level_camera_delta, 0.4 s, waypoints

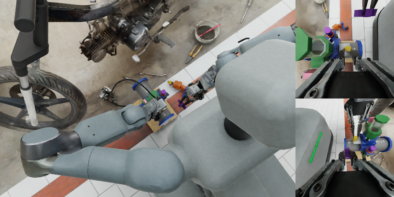R 163 1112 259, -57 71 -42, -59 2 81, 14. L 64 1150 242, 41 86 30, 59 0 -81, 18. Camera 1376, 0 97 25, 100 0 0

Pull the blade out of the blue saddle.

R500500500500500500486 L521498470497501498482
